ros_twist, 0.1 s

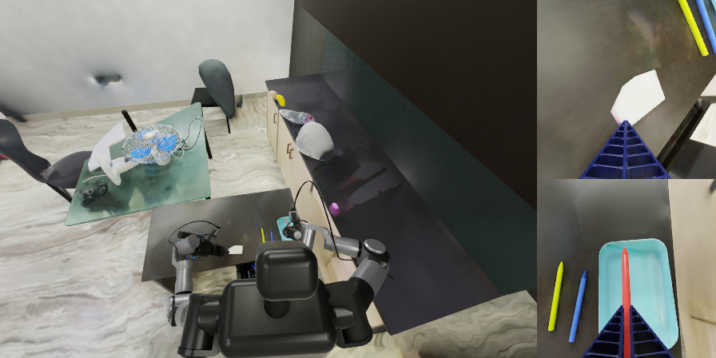R 441 -128 116, 59 14 -80, 15 -99 -6, 8. L 373 226 14, 20 -62 -76, -43 -75 50, 0. Camera -101 28 1259, 62 -4 -78, -6 -100 0

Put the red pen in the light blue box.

right_twist: {linear: {x: 0.011, y: -0.070, z: -0.042}, angular: {x: -0.15, y: -0.06, z: 0.04}}
right_gripper: {position: 0.000}
left_twist: {linear: {x: 0.000, y: 0.000, z: 0.000}, angular: {x: 0.00, y: 0.00, z: 0.00}}
left_gripper: {position: 0.000}
